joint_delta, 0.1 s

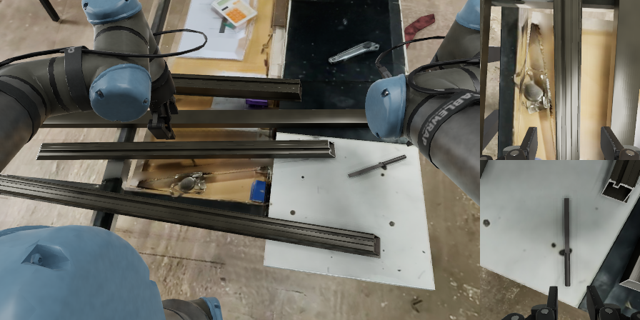R joints -75 -92 -118 -60 88 -101, 472 -269 137, 0 0 -100, 90 44 0, 30. L joints -73 -90 -121 -61 87 -79, 453 234 140, 1 -3 -100, 99 10 0, 62. Camera 71 0 759, 44 10 -89, 12 -99 -6

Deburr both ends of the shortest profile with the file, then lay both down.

done
